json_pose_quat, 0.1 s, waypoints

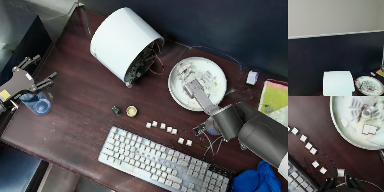R 435 -19 66, 14 14 -98, 75 -66 1, 16. L 347 439 325, 91 -39 -12, -39 -92 -1, 65. Camera 113 54 1089, 32 13 -94, 38 -92 0
{"right": {"position": [0.435, -0.019, 0.066], "rotation": [0.037, -0.905, -0.413, -0.093], "gripper": 0.016}, "left": {"position": [0.347, 0.439, 0.325], "rotation": [0.130, 0.732, -0.152, 0.651], "gripper": 0.065}}

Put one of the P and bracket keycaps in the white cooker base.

{"right": {"position": [0.472, -0.001, 0.071], "rotation": [0.036, -0.931, -0.347, -0.110], "gripper": 0.000}, "left": {"position": [0.347, 0.439, 0.326], "rotation": [0.130, 0.732, -0.153, 0.651], "gripper": 0.066}}
